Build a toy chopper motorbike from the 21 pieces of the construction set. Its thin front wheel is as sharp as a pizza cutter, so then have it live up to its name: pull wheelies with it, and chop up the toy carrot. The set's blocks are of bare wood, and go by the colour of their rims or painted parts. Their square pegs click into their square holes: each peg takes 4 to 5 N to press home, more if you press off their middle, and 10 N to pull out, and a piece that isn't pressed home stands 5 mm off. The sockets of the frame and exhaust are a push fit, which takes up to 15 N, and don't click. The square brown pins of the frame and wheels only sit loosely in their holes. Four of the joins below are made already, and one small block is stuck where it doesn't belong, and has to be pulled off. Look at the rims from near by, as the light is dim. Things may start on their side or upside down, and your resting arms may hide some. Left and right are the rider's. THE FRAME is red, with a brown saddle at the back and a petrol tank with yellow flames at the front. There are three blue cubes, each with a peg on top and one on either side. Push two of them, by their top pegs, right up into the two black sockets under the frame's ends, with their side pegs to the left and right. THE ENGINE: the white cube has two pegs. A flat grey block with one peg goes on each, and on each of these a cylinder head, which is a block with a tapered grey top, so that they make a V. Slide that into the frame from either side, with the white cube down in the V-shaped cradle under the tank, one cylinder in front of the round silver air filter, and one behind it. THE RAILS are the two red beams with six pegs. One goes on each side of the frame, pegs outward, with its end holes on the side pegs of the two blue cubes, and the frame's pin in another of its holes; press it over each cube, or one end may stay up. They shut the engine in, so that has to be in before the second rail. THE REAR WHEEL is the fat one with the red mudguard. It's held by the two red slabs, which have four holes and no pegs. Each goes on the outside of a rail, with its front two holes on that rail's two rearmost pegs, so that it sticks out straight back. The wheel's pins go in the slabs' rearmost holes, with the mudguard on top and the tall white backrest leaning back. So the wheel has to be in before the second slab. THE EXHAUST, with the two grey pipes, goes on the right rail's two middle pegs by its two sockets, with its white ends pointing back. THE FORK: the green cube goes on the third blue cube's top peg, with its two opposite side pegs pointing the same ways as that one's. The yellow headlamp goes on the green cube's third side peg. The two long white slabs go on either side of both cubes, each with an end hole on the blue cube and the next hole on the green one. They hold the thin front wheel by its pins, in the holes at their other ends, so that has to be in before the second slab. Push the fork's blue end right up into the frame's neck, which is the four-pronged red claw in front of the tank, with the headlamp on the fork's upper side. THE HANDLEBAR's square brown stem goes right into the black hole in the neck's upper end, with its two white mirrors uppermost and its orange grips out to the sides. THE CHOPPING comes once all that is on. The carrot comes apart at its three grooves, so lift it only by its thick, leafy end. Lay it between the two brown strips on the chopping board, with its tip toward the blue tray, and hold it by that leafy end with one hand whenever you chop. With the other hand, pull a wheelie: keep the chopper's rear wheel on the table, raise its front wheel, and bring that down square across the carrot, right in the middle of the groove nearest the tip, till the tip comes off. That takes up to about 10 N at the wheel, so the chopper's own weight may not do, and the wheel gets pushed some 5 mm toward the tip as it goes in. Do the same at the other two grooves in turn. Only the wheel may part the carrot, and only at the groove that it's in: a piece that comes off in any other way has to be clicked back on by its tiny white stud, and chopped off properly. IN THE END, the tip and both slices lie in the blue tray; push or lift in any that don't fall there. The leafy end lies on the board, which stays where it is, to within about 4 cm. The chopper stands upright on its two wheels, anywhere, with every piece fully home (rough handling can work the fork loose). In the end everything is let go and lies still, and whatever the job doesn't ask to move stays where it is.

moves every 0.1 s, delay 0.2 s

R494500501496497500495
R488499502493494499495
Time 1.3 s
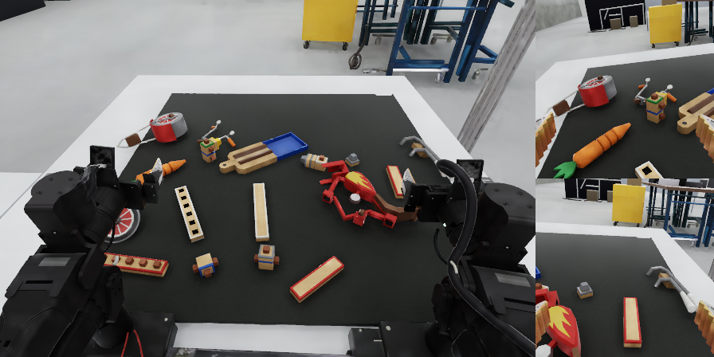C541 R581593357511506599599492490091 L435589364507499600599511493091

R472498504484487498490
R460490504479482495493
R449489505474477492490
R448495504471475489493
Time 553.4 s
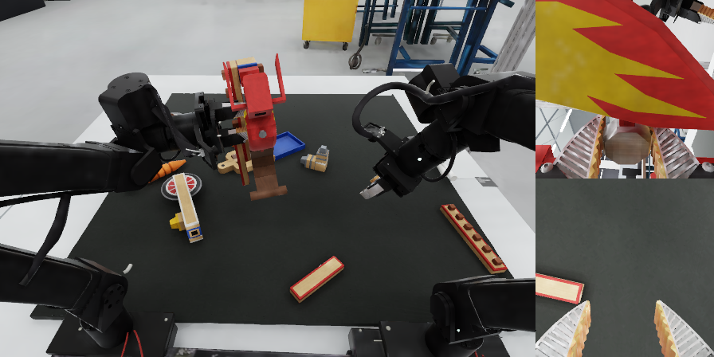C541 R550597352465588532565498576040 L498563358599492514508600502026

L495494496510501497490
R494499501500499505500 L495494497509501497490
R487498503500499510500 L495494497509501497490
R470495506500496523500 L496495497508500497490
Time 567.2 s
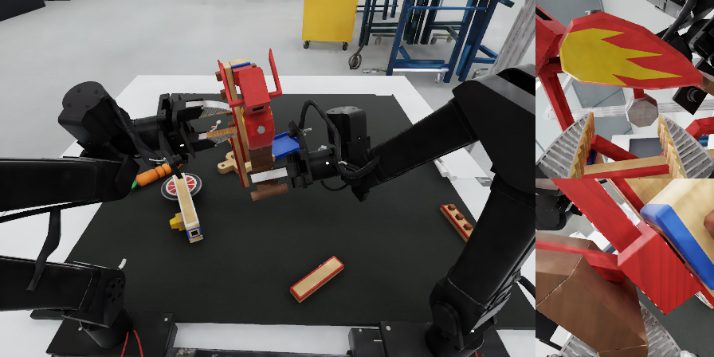C541 R494593355402512484496567574014 L484562354599488511510598517041

R499492505510500503490 L497505504490498499500
R499492505510500503490 L499505505490498499500
R499492505509501503490 L499506507489497499500
R499492505508501503490 L499506508489497499500
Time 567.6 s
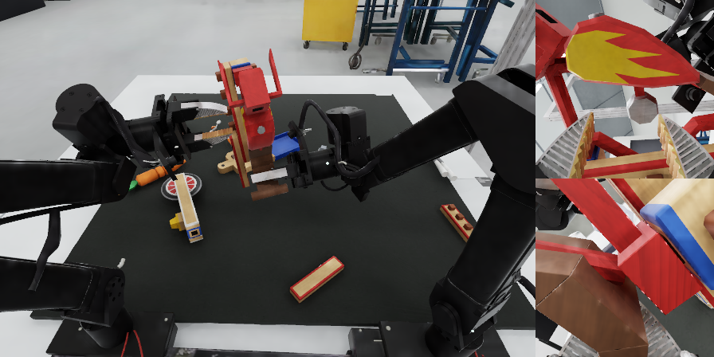C541 R494593355402512484496566575014 L483562353599488510510598518041

R499492505507501502490 L499507508489497499500
R499492504506501502490 L499507508488497499500
R499493504505501502490 L499507509488497499500
R499493504505501502490 L499508509488496499500
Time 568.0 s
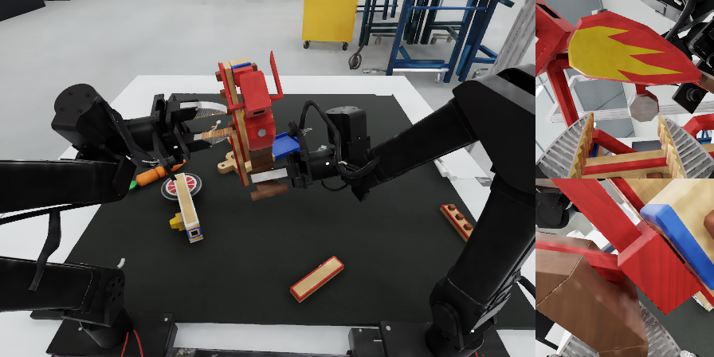C541 R494593355402512484496564577014 L483561353599488509510598519041

R499493504505501502490 L499508509488496499500
R499493504505501502490 L499508510488496499500
R499493504505501502490 L499507510488496499500
R499493504505501502490 L499507510488496499500
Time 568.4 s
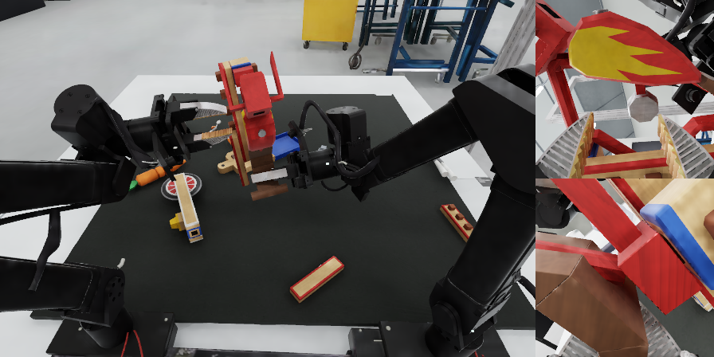C541 R494593355402512484496564577014 L483562353599488509510598518041

R499493504504501502490 L499507510488496499500
R499494504504501502490 L499507510488496499500
R499495504 L499507510488496499500
R499496503 L499507510489496499500
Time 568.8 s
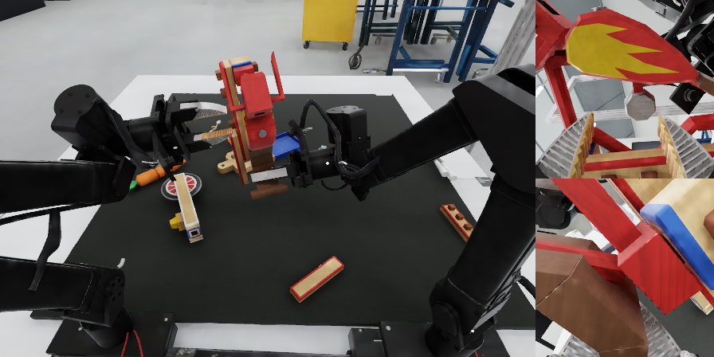C541 R494592355402511485495561579014 L483562353599488509510598518041

R499497503 L499506509490496500500
R499497503 L499504508492497500500
R499498503 L499503507494497500500
R499498503 L500501506496497499500
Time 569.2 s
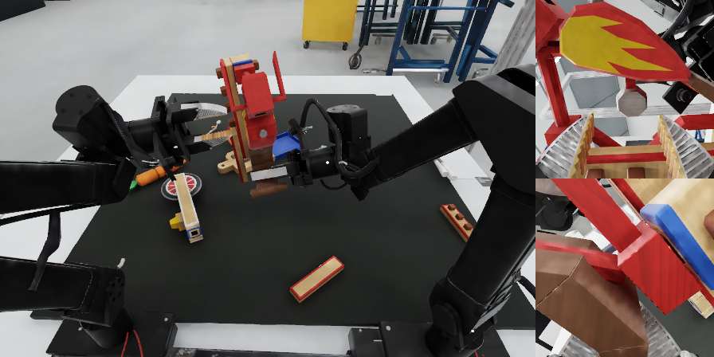C541 R493592355402511485494560580014 L483563354599489510510599512041

R499498503 L500501506496497499500
R500498503 L500501506497497499500
R500498503 L500501505496497499500
R499498503 L500501505496498500500
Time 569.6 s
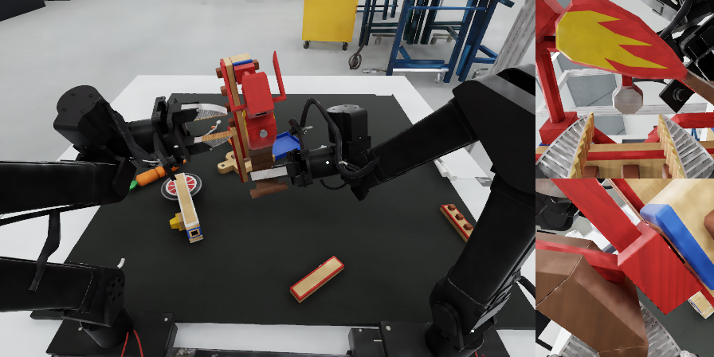C541 R493592355402511485494560580014 L483563354599489511510599512041

R504495503500502499490 L500502505496498500500
R508493504501503498490 L500501505497498500500
R518487506502507495490 L500501504497498499500
R526484506503510492490 L500500504497498499500
R530484506503512487490 L495500506493496499500
R532490505502513484490 L490500508489495499500
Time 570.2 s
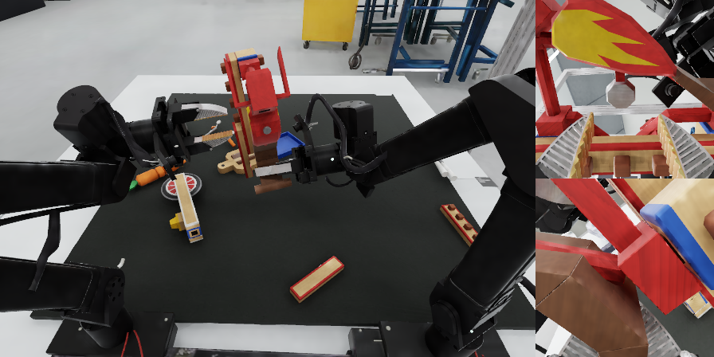C541 R497589356401513490499557582014 L483563354599489511510599511041

R531500503500513479490 L482499511480491499507
R532508501499513476490 L477499512472489499507
R531513499498511474490 L477500511466488498507
R530513498498510473490 L479502512462488498500
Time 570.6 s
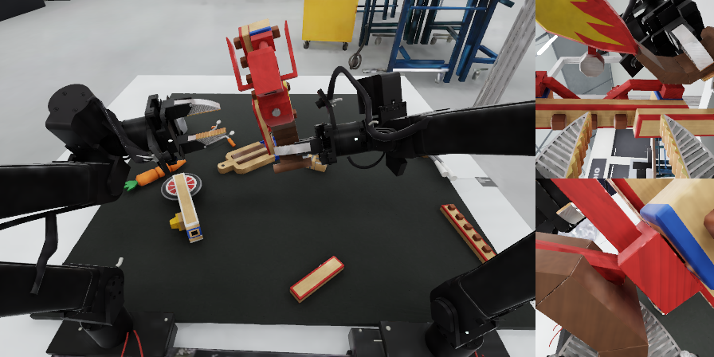C541 R507580360404527508520546587014 L478562356597490520510599502047

R529513497499507473490 L482503513461488498505
R528513496499506472490 L483503513462487498500
R527513495499504472490 L484506513462486499505
R525513494499502472490 L483508512462485499500
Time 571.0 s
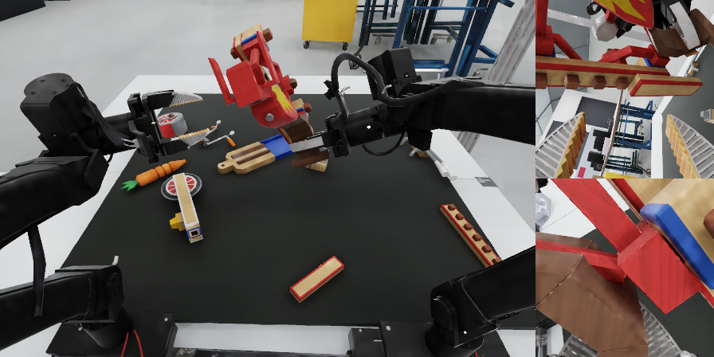C541 R514580363413546519537535586014 L472561358594496533512596476052

R523514494498500472490 L483510511462484501505
R521517494497499472490 L482511509461483502500
R518521495495497472490 L482513507460481504507
R516524493494496472490 L481516507457480506505
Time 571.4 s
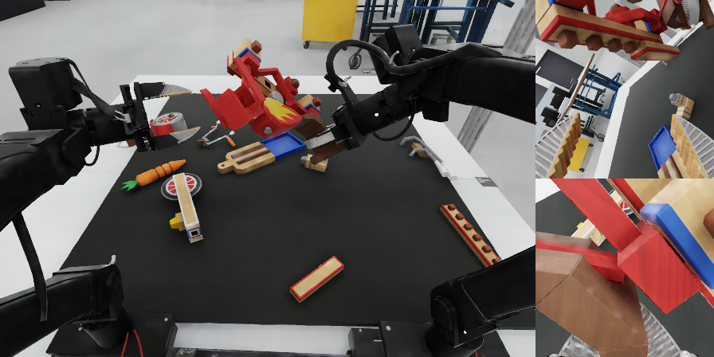C541 R522579365431567528549514586014 L466561362588511547520581444059

R515524493494495472490 L480522506454478508507
R514523493494494472490 L479525505452477509505
R513522494494493472490 L481527501452477512508
R513522495493493472490 L482526498452477513505
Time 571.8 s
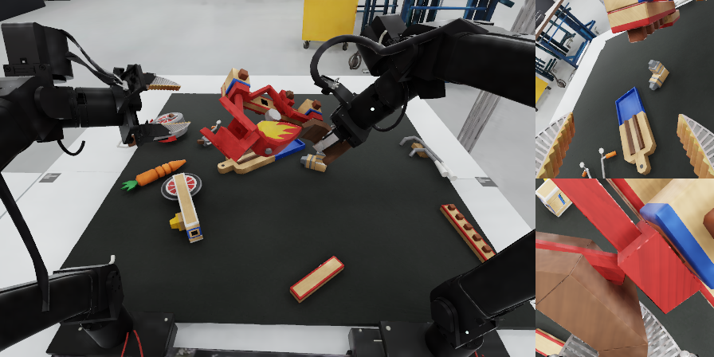C541 R526582367448581527548502588014 L461562366577532556529560426067

R513523494493493472490 L485526496453477515507
R513524494492492472490 L484526494454476517505
R511527494492491473490 L485527494456477519511
R511529496491491474490 L485529494458478521509
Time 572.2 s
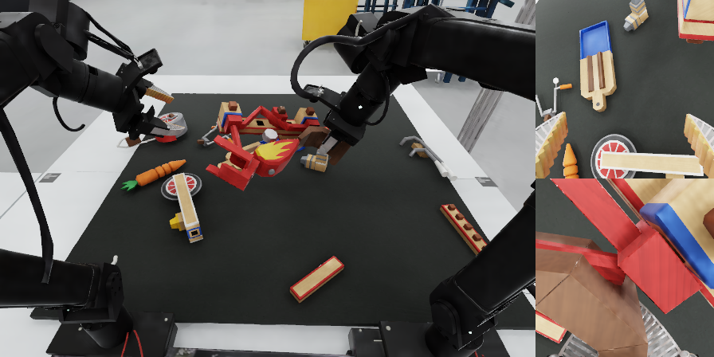C541 R528586369470592525538488592014 L456568370555569547544524413078

R508538500491493479490 L488540498466483518507
R505545503492494483490 L491548501474487516500
R498553507493496488490 L500555503484492511500
R491560509494497492490 L509560506490496507500
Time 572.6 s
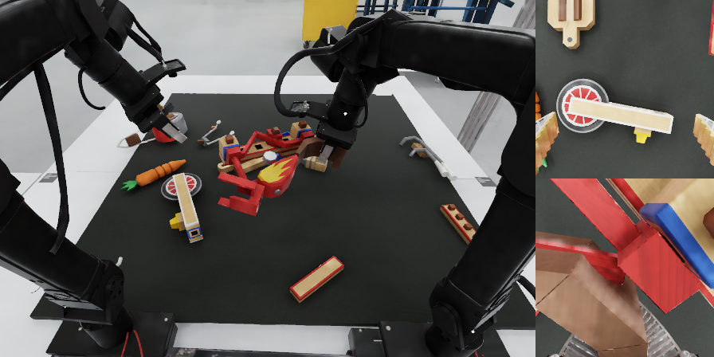C541 R529594372487597520528484595014 L453579373534590528557504418089

R484566510494498495490 L513549508496499503500
R480566510494499496490 L514533513
R477562509495499497490 L511514512503501500500
R476560507495499498490 L509506509503501500500
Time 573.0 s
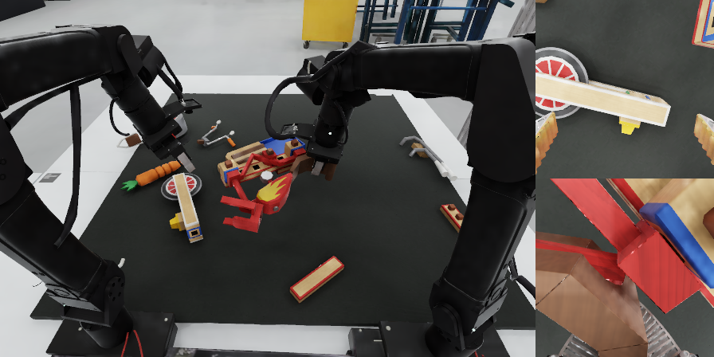C541 R526610378491598519524484596014 L455596373528594519560498420089

R483555501495500498490 L506503505
R490551496495502498490 L505503502
R496541491494503498490 L505504500
R499533489494503497490 L505503499
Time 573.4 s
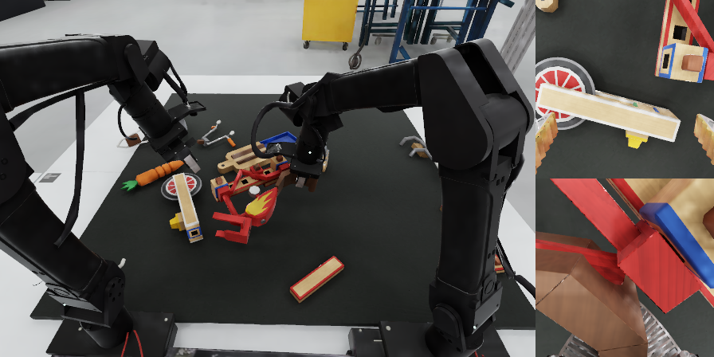C541 R519623383490598519521483596014 L456596375528593522561501421089

R501526488494503497490 L505504499498503500500
R503522485493503497490 L505504498498503500500
R504522483492503496490 L505504498498503500500
R505521482491503496490 L505503498498503500500
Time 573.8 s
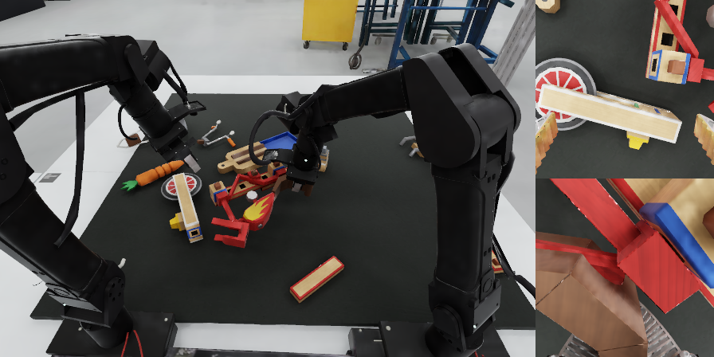C541 R518626385489597522521481596014 L456596375528593523561501421089

R505521482491503496490 L505503498498503500500
R505521482491503496490 L505503498498503500500
R505521482491503496490 L505503498498503500500
R505521482491503496490 L505503498498503500500
R505521482491503496490 L505502498
R505519483492503496490 L504500498
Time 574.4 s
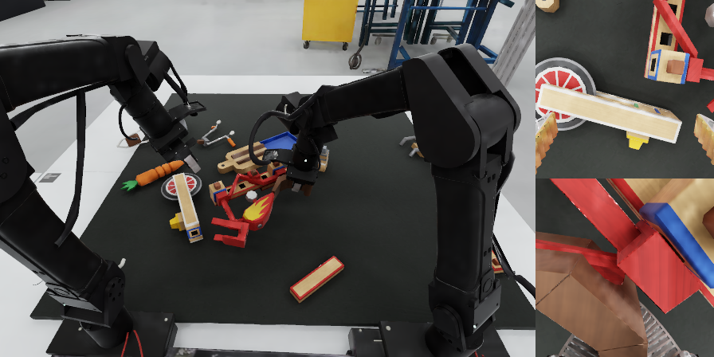C541 R517627384489597522521481596014 L456597375528594522561501421089

R505513486494502497490 L503499499
R504505491496501498490 L502498500
R503501494497501498490 L501498500
R503501495497501499490 L501498501
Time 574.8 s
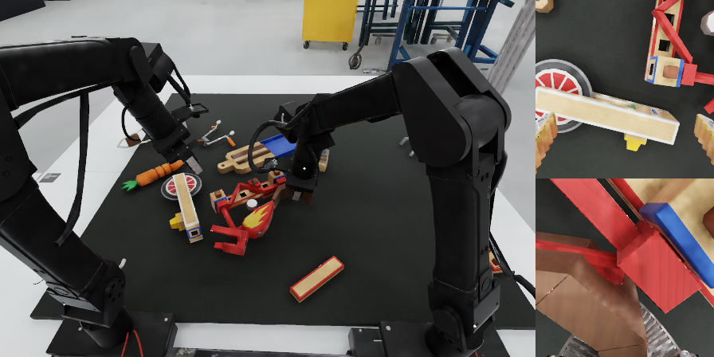C541 R518631382491598517522485596014 L457598375528594521560500420089

R503501495497500499490 L501498501
R503501495497500499490 L501498501
R503501495497500498490 L501498501
R503501495497500498490 L501498501
R503501495497500499490 L501498501
R503500495 L501498501
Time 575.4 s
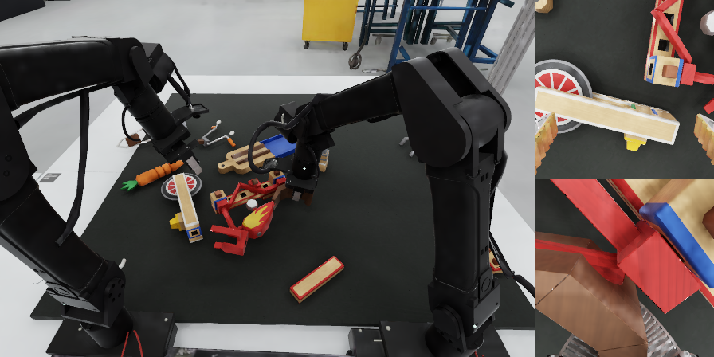C541 R518631382491598517523485596014 L457598375528594521560500420089

R503500496 L501498501
R503500495 L501498501
R503500495 L501498501
R503500495 L501498501
R503500495 L501498500
R503500495
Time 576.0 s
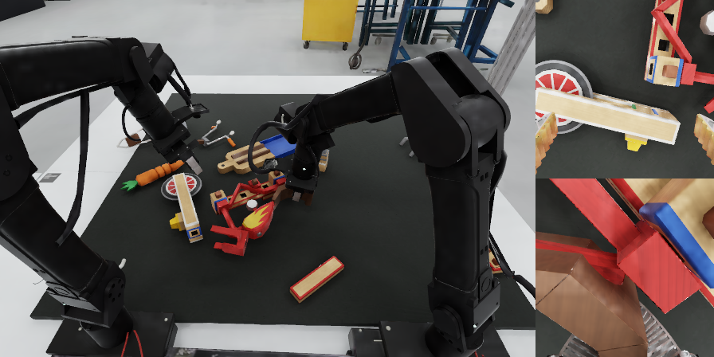C541 R518631381491598517523485596014 L457598375528594521559500419089

R502500496
R502499497
R501499498
hold
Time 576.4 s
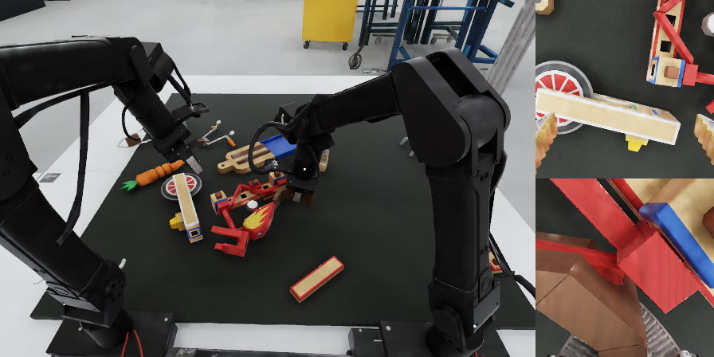C541 R518632381492598516523486596014 L457597375528594521559501419089

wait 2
R499502497
R498505494
R497508492500501501490
R497510490
R495508491
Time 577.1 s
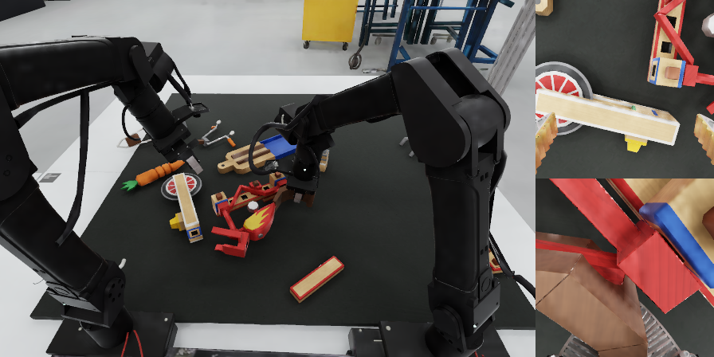C541 R519632380493599515523487596014 L457597375528594521559500419089

R493503497503501503490
R493502502504501503490
R494502504504500503490
R494502504504500503490
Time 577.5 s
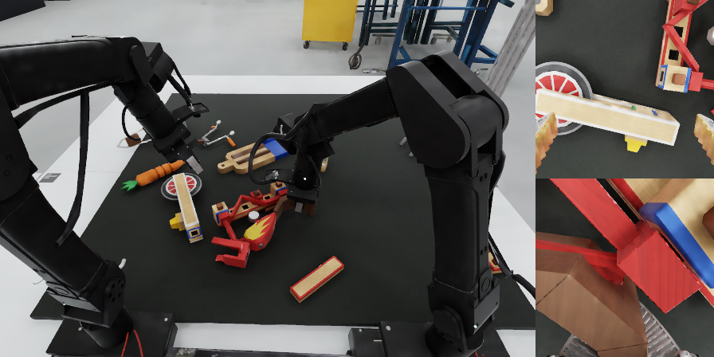C541 R519636376494599512524490597014 L457597375528594521559500419089

R495504503503500503490
R495503502503500502490
R495501503503500502490
R495501503503500502490
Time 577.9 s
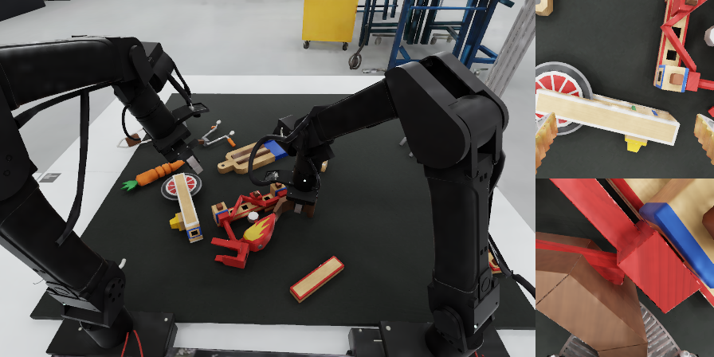C541 R519637376494599513524489596014 L457597375528594521559500419089

R496501503502500502490
R496501503503500502490
R495501503503500502490
R495501503503500502490
R496501503503500502490
R496501503503500502490
R495501503503500502490
R495501503503500502490
R496501503503500502490
R495501503503500502490
R495501503503500502490
R496501503503500502490
R496501503503500502490
R495501503503500502490
R495501503503500502490
R495501503503500502490
R495501503503500502490
R496501503503500502490
R496501503502500502516 L480505509498491504500
R496501502502500502516 L459510517495482507500
R497498502502500501514 L442515524491475509500
R501496497 L430523527488471512500
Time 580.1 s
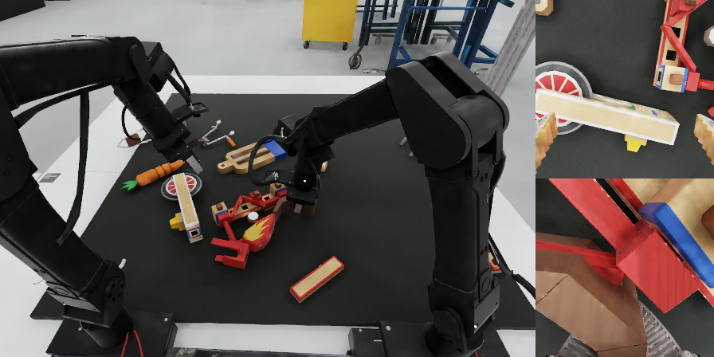C541 R518637377492599514524488596022 L457597376528594521561500420089

R506487493498500498500 L448522516490479510500
R508477492497500497500 L469516505493488508500
R509458494499502497500 L484509498495494506500
R509439497502504498500 L488508498496496505500
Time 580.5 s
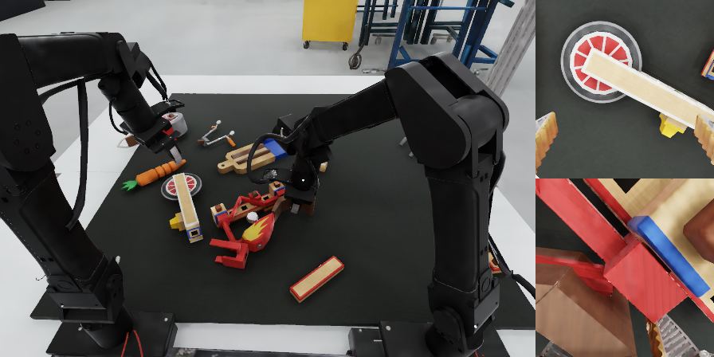C541 R518636377491598515525487596029 L441600384517597520578499437089

R512422505508511498500 L489508499497497505500
R517416509512517497500 L490508499497497505500
R522417516517526497500 L490508500497497504500
R527422519520532497500 L490508500497497504500
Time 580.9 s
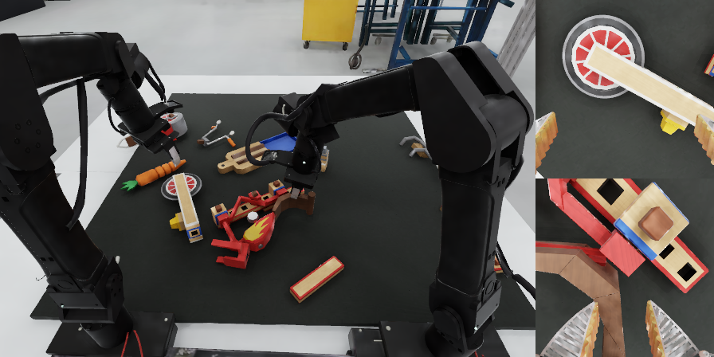C541 R517621379489597520531484594029 L441600384517597519578499438089

R530432523523537499515 L490508500497497504500
R531439527525541502515 L490508500497497504500
R531452531528542506513 L490508500497497504500
R529460535531543509505 L490508500497497504500
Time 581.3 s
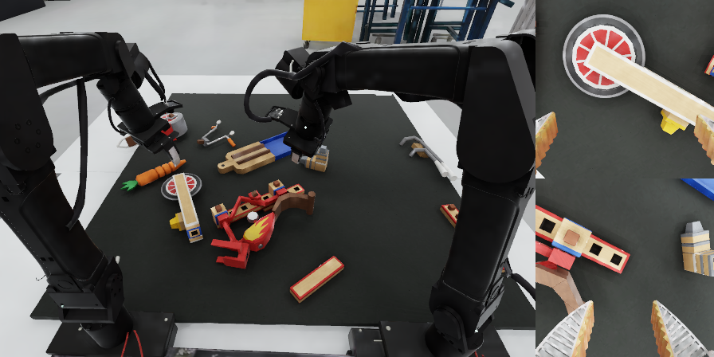C541 R521598387497590543560467573044 L441600384516597519578499438089

R526474539534543512506 L490508500497497504500
R525488539535543514500 L490508500497497504500
R524504539536541517500 L491508499497498504500
R522511541538540519500 L493506499498498503500
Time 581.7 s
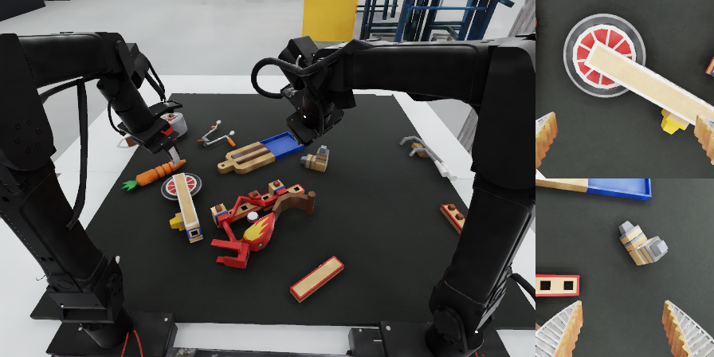C541 R527595395510577563585460536051 L440601384515597519579500439089

R520521541539538521500 L495503499
R518528543539537522500 L496502499
R518537538536533521500 L497502499
R518538533534530520500 L497502499
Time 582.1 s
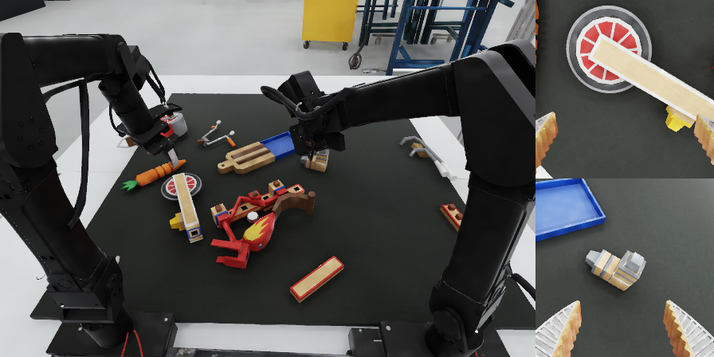C541 R531607404521559578596472495051 L439602384513598518580500439089

R517523525529525516500 L498502499
R517511520524520512500 L499502499
R516496514518515508500 L500502499
R516491509513512504500 L500502499
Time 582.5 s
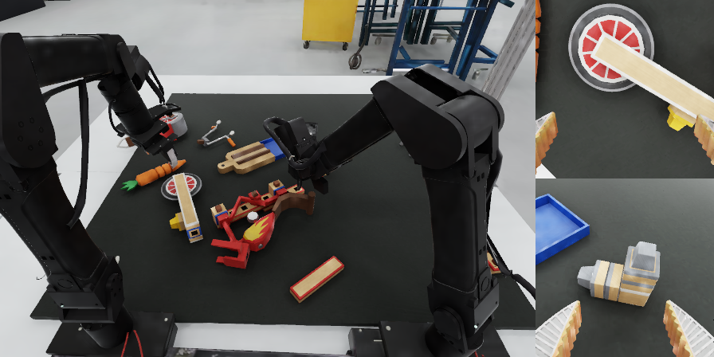C541 R532622411529546584596491472051 L438602384512598518580501440089

R516493504508510500500 L500502499
R517498502504509498500 L500502499
R517501501502508496500 L500502499
R517502500502507496500 L500502499
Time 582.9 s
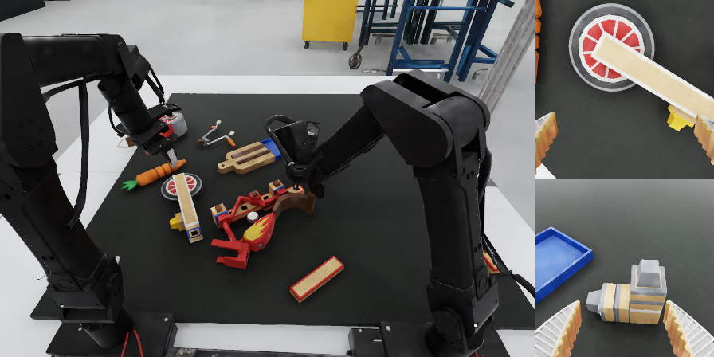C541 R532620413530540587595501467051 L438602384512598518580501440089

R517502500501507495500 L500502499
R517503500501507495500
R517504500501507495500
R517504500501507495500
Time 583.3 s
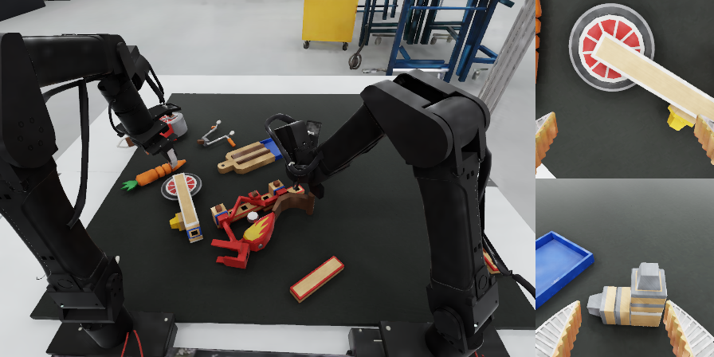C541 R532619413530539587594502467051 L438602384512598518580501440089

R517504499500507495500
R517504499500507495500
R517504499500507495500
R517504499500506495500
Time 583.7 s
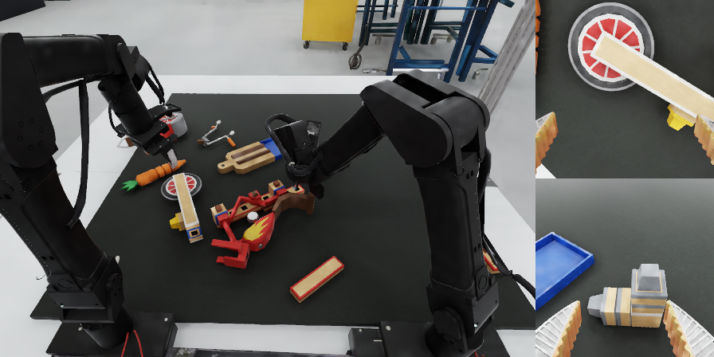C541 R531619413530539587594502467051 L438602384512598517580501440089

R517504499500506495500
R517504499500507495500
R517504499500506495500
R517503499500506495500
R517503499500506495500
R516503500500506495500
R516503500500506495500
R517503500500507495500
R516503500500506495500
R516503500500506495500
R516503500500506495500
R516503500500506495500
R516503500500506495500
R515503499500506495500
R511503499500504496500
R506502499500502497500
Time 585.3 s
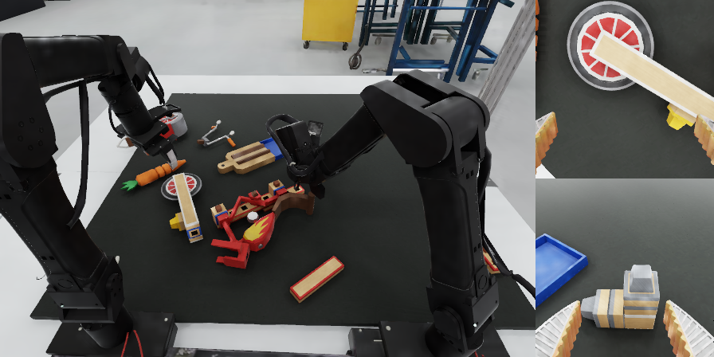C541 R534620413533538586593501464051 L438602384512598517580501440089

R503501499
R503501499
R502502499
R503504501
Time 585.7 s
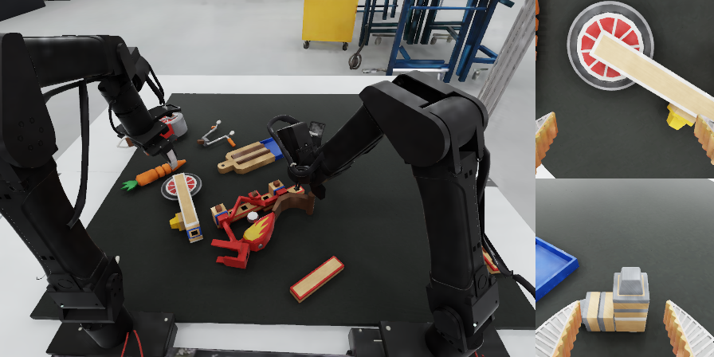C541 R535620413535537586593500462051 L438602384512598517580501440089

R504506502
R506511506
R507515510500501499500
R508517513
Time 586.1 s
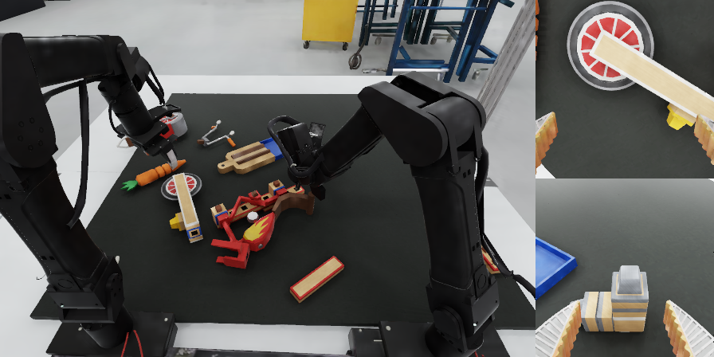C541 R536621414536537586592500462051 L438602384512598517580501440089

R506515515502499500500
R501505514503498500500
R497500516503497501500
R494498516503497502500
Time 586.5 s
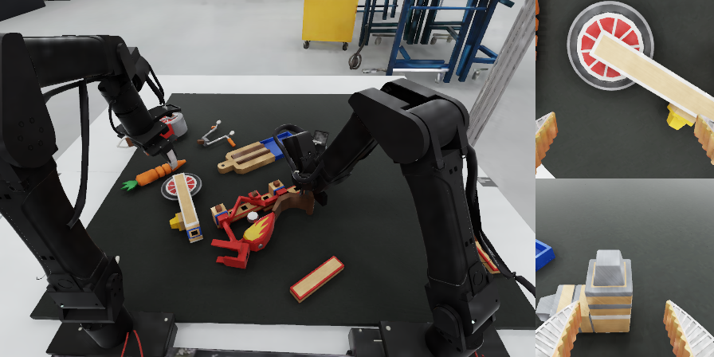C541 R541629416540537584591497459051 L438602384512598517580501440089

R494499516502497502500
R495499516502496502500
R495498516502496502500
R494498516502496502500
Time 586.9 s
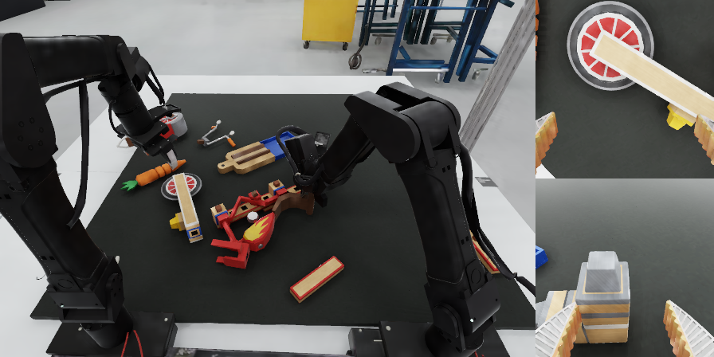C541 R542630418540537584591497458051 L438602384512598517580501440089

R493497514502496502500
R492496513501496501500
R493496513501496501500
R492496512501496501500
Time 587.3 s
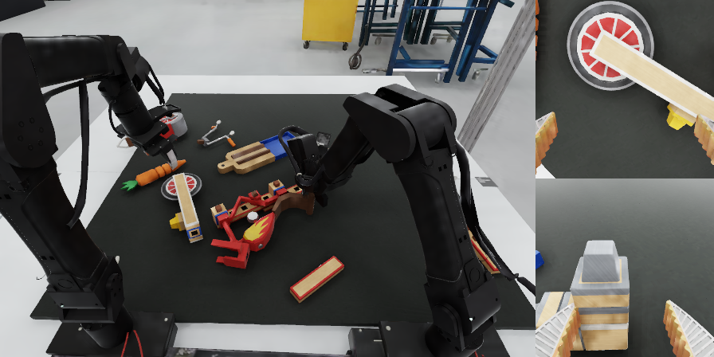C541 R543631420540536584591498458051 L438602384512598517580501440089

R493496510501497502500
R492496508501497502500
R492496508501497502500
R493496508501497502500
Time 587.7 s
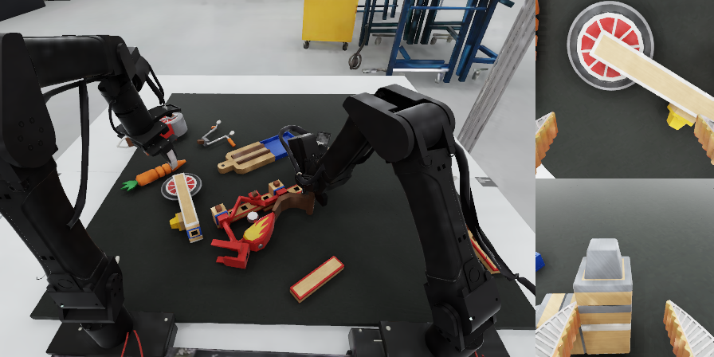C541 R543631421539536585591498459051 L438602384512598517580501440089

R492496508501497502500
R492496508501497501500
R493496508501497502500
R492496508501497502500
R492495508501497502500
R493495508501497502500
R493496508501497501500
R493496508501497502500
R492496508501497502500
R492495508501497502500
R493495508501497502500
R493495508501497501500
R492496508501497501500
R492495508501497502500
R493496508501497502500
R493496508501497501500
R493495508501497501500
R493495508501497502500
R493495508501497502500
R493495508501497501500
R493495508501497502500
R493495508501497502500
R492495508501497502500
R492495508501497502500
R493495508501497501500
R493495508501497502500
R492495506501497502500
R491494504501497501500
R490492501501497501500
R489491498501497502500
R489492498501497502500
R490490496501497501500
R489489494501497501500
R490489494501497501500
R490486494501498502500
R490483494502498502500
R490482495502498502500
R491482497502498502500
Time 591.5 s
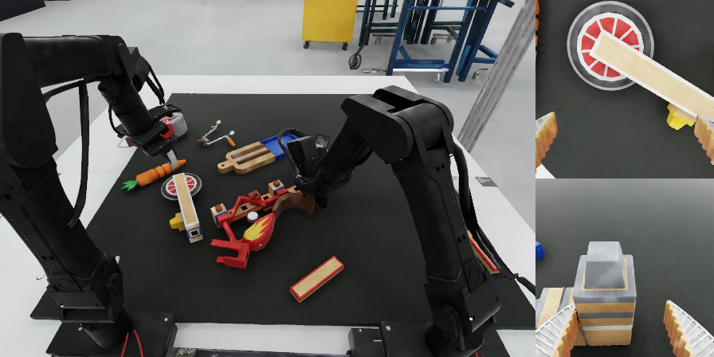C541 R542633419539537584591497460051 L438602384512598517580501440089

R492482499503499502500
R493482499502499502500
R493482499502499502500
R493482499502499502500
R493482499502499502500
R493483499502499502500
R494485499
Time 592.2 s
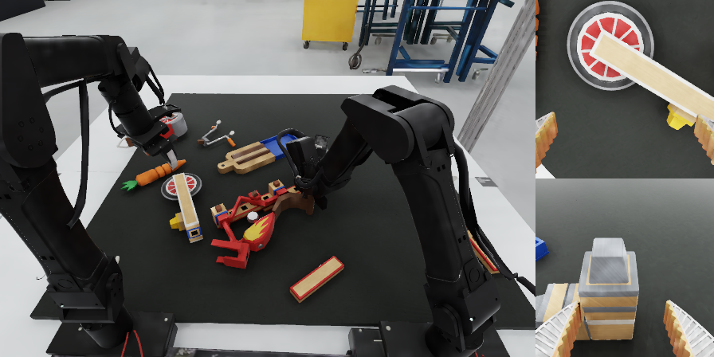C541 R541632418538537585592497460051 L438602384512598517580501440089

R496492499
R498499498
R499500498
R499499499
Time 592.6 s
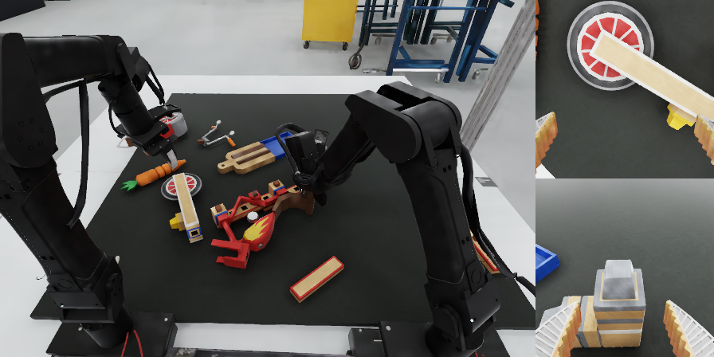C541 R540628418537536586592499461051 L438602384512598517580501440089

R498499499
R498499499
R499499499
R498499499
R498499499
R498499499
R498499499
R498499499
R499499499
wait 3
